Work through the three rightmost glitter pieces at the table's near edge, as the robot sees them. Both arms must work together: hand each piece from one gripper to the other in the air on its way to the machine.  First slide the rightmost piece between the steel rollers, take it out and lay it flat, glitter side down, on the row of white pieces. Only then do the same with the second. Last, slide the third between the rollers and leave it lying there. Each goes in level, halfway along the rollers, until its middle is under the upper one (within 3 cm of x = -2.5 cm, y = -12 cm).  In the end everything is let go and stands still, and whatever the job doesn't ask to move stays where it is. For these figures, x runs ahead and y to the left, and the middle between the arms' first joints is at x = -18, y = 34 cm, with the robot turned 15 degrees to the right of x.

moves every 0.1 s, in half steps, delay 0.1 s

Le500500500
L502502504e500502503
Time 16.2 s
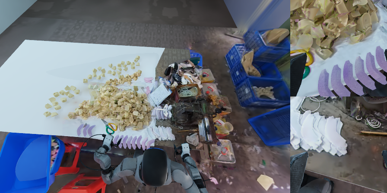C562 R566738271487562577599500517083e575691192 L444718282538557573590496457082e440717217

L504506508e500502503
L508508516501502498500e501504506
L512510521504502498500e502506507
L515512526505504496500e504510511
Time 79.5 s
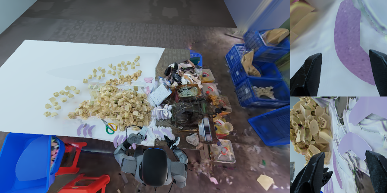C562 R542761287448537577528593475044e558726211 L495768293520591537589500454048e452726252

R506498492 L504502511
R508496493 L504502511
R506496495 L506502509502498501500
R506496495 L508502509
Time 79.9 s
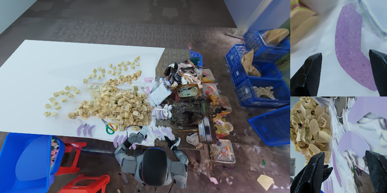C562 R543761286448537577528593475044e559726210 L495769295519591537590500455048e453727253

R508498493 L508502509500498500500
R508498493 L507502510
R508498493 L507504510499498502500
R508496493 L506504509
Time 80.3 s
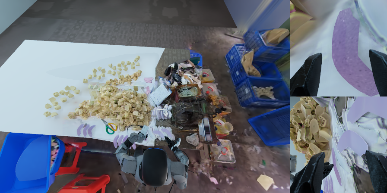C562 R544761285448537577528593475044e559725210 L497769296519591537590499457048e454727254

R506498495 L504502508
R504498498 L501500506
R504498498 L501498506
R504500498 L501498506
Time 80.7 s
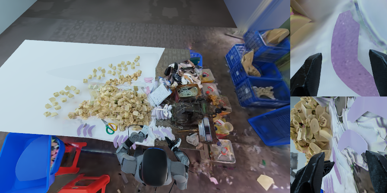C562 R544761284448536577528593475044e559725209 L497770296518591537590499457048e455727254

R504500498 L502498504
hold
hold
hold
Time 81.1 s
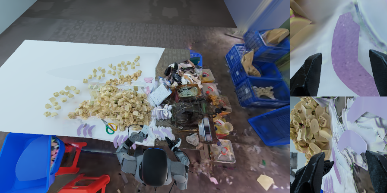C562 R544760284449536578528593475044e559725209 L497769297518591537590500457048e455727255

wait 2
R500496500506496485492 L499504502
R500492500511492468492 L500506503
R499490502515488456500 L500510503
R495490504516486455500 L499510502
R495492504516484455500 L500512500
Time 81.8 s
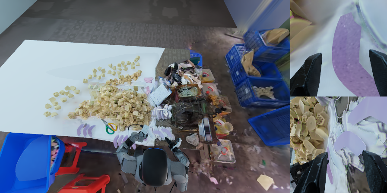C562 R544759284452540578545587483037e559724207 L497771297518591537590500457048e456727255

R492492504516484455500 L500512500
R493494502515484456500 L498510499
R492494504517482458500 L498508496
R490496503518482456500 L496508495
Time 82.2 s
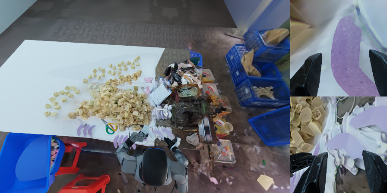C562 R544758284455545577568574496037e559723205 L498771298518590538590500457048e456727255

R488496503518480456500 L496506495
R488496503517480458500 L495506494499502502475
R488496503518478459500 L495508494499502502475
R486498505518478459500 L495506494499502502486
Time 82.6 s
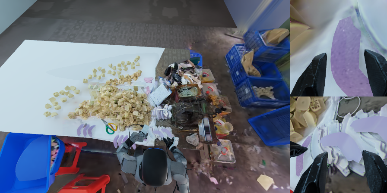C562 R542757284458549577584554512037e561722205 L498771298519590539590500457034e456727255

R485498504520478460500 L495506494498500503493
R485498504520478460500 L495496494498500503493
R485496504523478460500 L495486494498500503493
R485496504522478461500 L501476498501502498490
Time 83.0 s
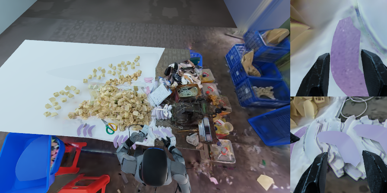C562 R540757284459550576591531528037e563721205 L497771298518591539590501457031e456727255

R485494504520478463500 L514468505503502492490
R488496503515484474500 L518470509506502489490
R486494505516484475500 L520472513506502492490
R485494506519482472500 L525468516507502490490
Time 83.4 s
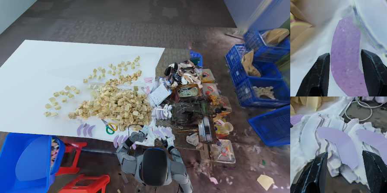C562 R538757284460551576591510541037e565720205 L498769297519590538590500456031e456727255

R489496504516484475500 L521470516507500490490
R489498504516484475500 L521470516506500489490
R488498503519482472500 L524468518506500489490
R489498504517484478500 L521472516504500491490
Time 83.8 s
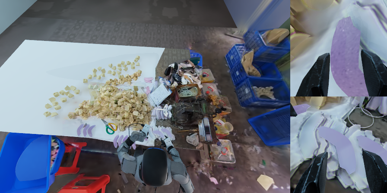C562 R536756285460550577587493549037e566720206 L501765299522589541590498455031e457727257

R488496503518482476500 L521474516504500491490
R486496505520482473500 L522472517504498491490
R488496503517484478500 L520474517503498492490
R488496503518484476500 L520474517503498492490
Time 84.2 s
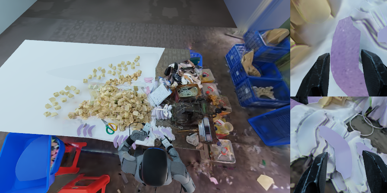C562 R534756285459548578579475556037e568719207 L503762301525587542589496456031e458727259

R488496503520482473500 L523474520503498492490
R488496503520484477500 L520476517502496494490
R486494502520482477500 L521476518502496494490
R485492504521482476500 L523474520502496491490
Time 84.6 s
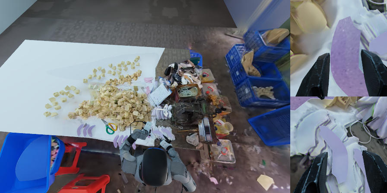C562 R533755286458546579569459560037e570719209 L506759303526586543590495457031e461726261

R488494503518484479500 L518476519503496492490
R488494503521484478500 L521476518502494491490
R488492503524482475500 L522474521500494493490
R488492503521484478500 L521474518500494493490
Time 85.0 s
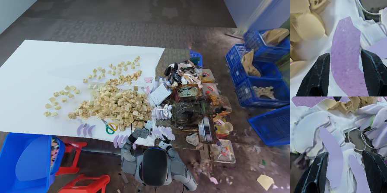C562 R531754286457543580557444561037e571719210 L508757306526586544591493459031e463726263

R489492502520484480500 L518476516500494493490
R489492502520484480500 L518476516500494493490
R488492503520484480500 L520474520502494494490e527498510
R489494502515490486500 L516480515502494494490e524500505
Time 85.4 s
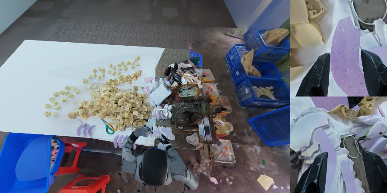C562 R530753286455539580544431558037e573718212 L511754308526586544592492462031e465725265

R492494501514490488500 L513480512501496496490
R492492501515490486500 L508480516502494497490
R492492501516488485500 L512478517502494497490
R492492501515490486500 L518478513502496494490
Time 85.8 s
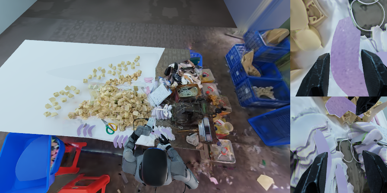C562 R529752287453537581535424555037e573718212 L512753310525586545593491465031e469725266

R492494501513490490500 L516480512501496496490
R492494501513492490500 L514482511501496496490
R492494501513492490500 L514480511501496496490
R494494501512492491500 L513480510502496494490
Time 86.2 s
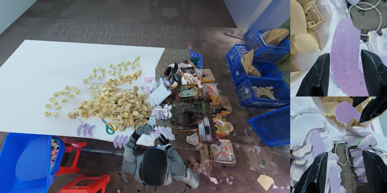C562 R528752287452534581528418551037e574718213 L514751311524586545594491467031e470724267

R494494501512492491500 L514480508500496493490
R494494501510492493500 L514482508502496494490e518498503
R492494501510492493500 L514482511e519498504
R493494502510494493500 L512482511502498497490
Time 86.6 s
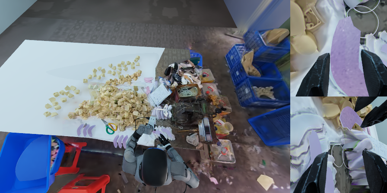C562 R528751287451532581522415547037e575718214 L515750311525586545594489469031e472724268

R494494501512494491500 L506484512
R494492501513492490500 L508484509
R493492502517490488500 L509484504
R492490501517490488500 L509486504
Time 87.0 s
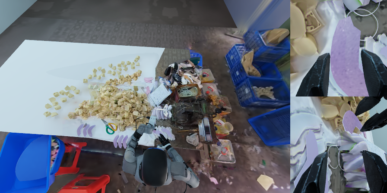C562 R528750287450530581516411543037e575717214 L515750312523586545595490471031e474724268

R492490501518490486500 L509486504
R493490500516490489500 L509486504
R494492501512494494500 L509486504
R494496501507496498500 L508490503
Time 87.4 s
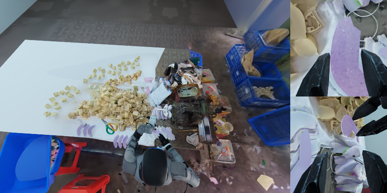C562 R527749287448527581509407536037e576717215 L515749313523586545595490471031e474724268

R496498502 L506492502
R494498501 L504494501
R496498499 L503496500
hold
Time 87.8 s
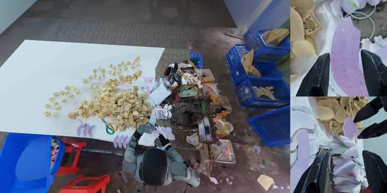C562 R527748287447526581508406535037e576717215 L516748313525585546595489470031e474723269

hold
hold
hold
R489502504510498493487
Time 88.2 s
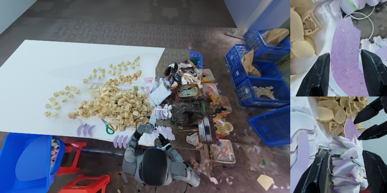C562 R527748287447525581507406534037e575718215 L516748313525585546595489470031e474723269

R481504508522494487487
R478506513532494481493
R479508514533494480500
R480506517530496480500
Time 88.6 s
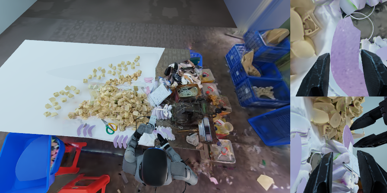C562 R523748289446517582500402521025e573720217 L516748313525585546595489470031e474723269

R484506515527496480500
R486504512522498484500
R490504510517498488500
R492502511514498491500
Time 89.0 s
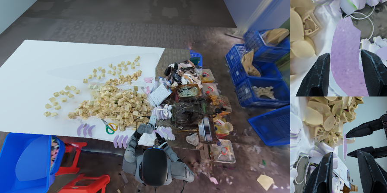C562 R520749292445510583490401505025e570723220 L516748313525585546595489470031e474723269

R490502513514500491500
R490502513514500491500
R493502512513500492500
R497502508509500494475
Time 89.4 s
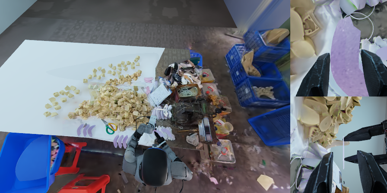C562 R518749294445505583485401496025e568725222 L516748313525585546595489470031e474723269

R499502502504500498475
R500500500501500498489
hold
hold
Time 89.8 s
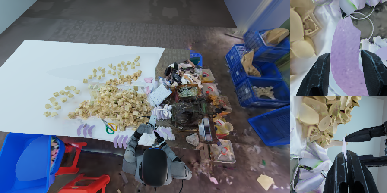C562 R517750295445504583484402494001e567725223 L516748313525585546595488470031e474723269

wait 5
L500494500500498500514
L500486500500498500510
L496478505506500495514
L490472510516500489508
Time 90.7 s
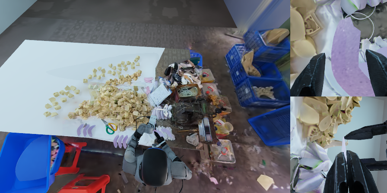C562 R517750295444504583483402494001e568725223 L516746313524585547595489471042e474723269

L486470512521502486505
L487480510516500492500
L492488507510500497500
L496498502
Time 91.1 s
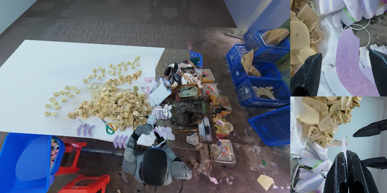C562 R517750295444504583483402493001e568725223 L515742315530579554594486469048e471724267

hold
L497504500
L497504500
L497504500
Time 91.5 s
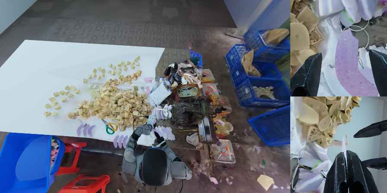C562 R517750295444504583483402493001e568725223 L515741315530578555594485469048e471724267

hold
hold
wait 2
R521498498498516503500
R541494498496530505500
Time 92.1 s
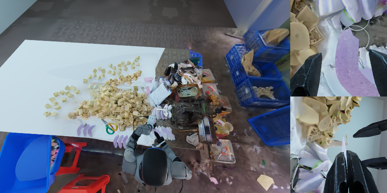C562 R518750294445504583483402494001e567725222 L515742315530578555594485469048e471724267

R563486500497542508500
R570478500500544507500
R577470498500546507500
R580464497500544507500
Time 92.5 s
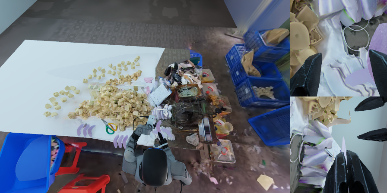C562 R528747293465504594486401499001e566724215 L515742314530578555594485469048e471724267

R554472498499530504500
R552470497499528504500
R562468494499530504499
R554472495501526506499
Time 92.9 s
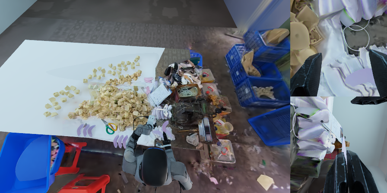C562 R537743293482503598489401501001e565723210 L515742314530578555594485469048e471724267

R558468496501526506500
R569462492501532506499
R580452490501536506499
R582448491501536506499
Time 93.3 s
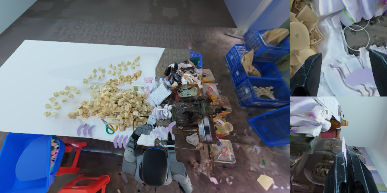C562 R547737292499503600493400503001e564721206 L515742314530578555594485469048e471724267

R582446491502536504499
R582448491502536504499
R583446493502536504499
R583444493502536504499
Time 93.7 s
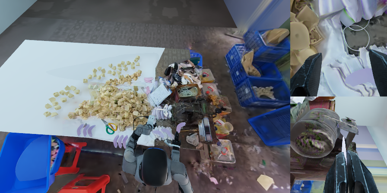C562 R563727291523502597498400502001e564719203 L515742314530578555594485469048e471724267

R584444495503540502499
R584444498504542501499
R573464493503538492499
R565488484500534487499
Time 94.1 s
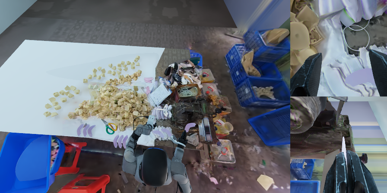C562 R576717292543501590501400500001e563721206 L515742314530578555594485469048e471724267

R559506482498532483499
R555510484498530483499
R552510484499528484499
R549506484501526486499
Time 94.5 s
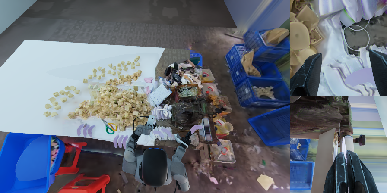C562 R586718290559497581494400501001e561724208 L515742314530578555594485469048e471724267

R549502492502524491499
R548498499502524494499
R549492502501524496500
R542492501501522496500
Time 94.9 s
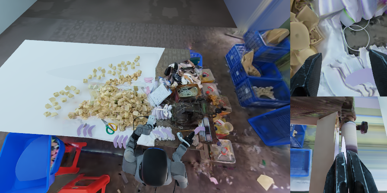C562 R593719290568495573491400501001e560726212 L515742314530578555594485469048e471724267

R536494499499518494500
R528494499501514496500e513500520
R524492498500508497500e517496510
R520492497500506500500
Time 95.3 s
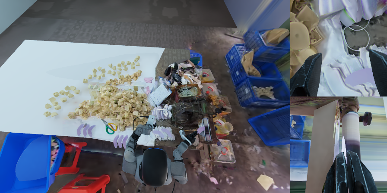C562 R599718291574494567491400502001e561727217 L515742314530578555594485469048e471724267

R520492497
R521490498502504501500
R521490498502504501500
R514490498
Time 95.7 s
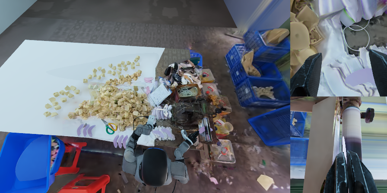C562 R602718291576496565493400502001e563726218 L515742314530578555594485469048e471724267

R510492497
R504492498
R504494498
R504494498
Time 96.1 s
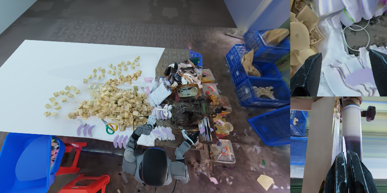C562 R603718291576496565494400502001e564726218 L515742314530578555594485469048e471724267

R504494498
R504494498
R501494498
R501494498
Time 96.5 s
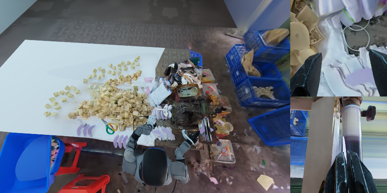C562 R603718290576496565494400502001e564726218 L515742314530578555594485469048e471724267

R501494498
R501494498
R501494498
R501494498
R501494498
R501496498
R501494498
R500496500
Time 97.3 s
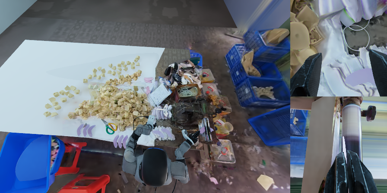C562 R603718290576497565493400502001e564726218 L515742314530578555594485469048e471724267

R500496500
R500496500
R500496500
R500496500
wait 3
R497498500502500501514
R494498501502500501508
R493504502500500503515
R489512504496498505510
